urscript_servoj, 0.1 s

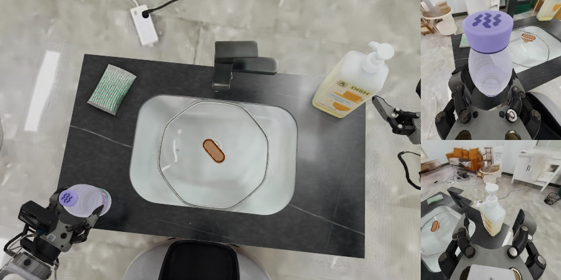R joints -85 -6 73 -103 -17 -13 -8, 511 -340 281, 85 49 -18, 50 -87 0, 102. L joints 143 -86 -112 -125 83 -35 9, 233 280 130, 88 -34 -34, -36 -93 0, 74. Camera 231 -4 900, 21 2 -98, 11 -99 0
servoj([-1.4775, -0.1134, 1.2717, -1.7988, -0.2906, -0.2288, -0.1375]) # right
rq_move(39) # right
servoj([2.4983, -1.4996, -1.9503, -2.1867, 1.4498, -0.6151, 0.1563]) # left
rq_move(98) # left

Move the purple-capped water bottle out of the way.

rq_move(38) # right
servoj([2.5220, -1.4761, -1.9189, -2.2479, 1.4734, -0.6477, 0.1406]) # left
rq_move(184) # left
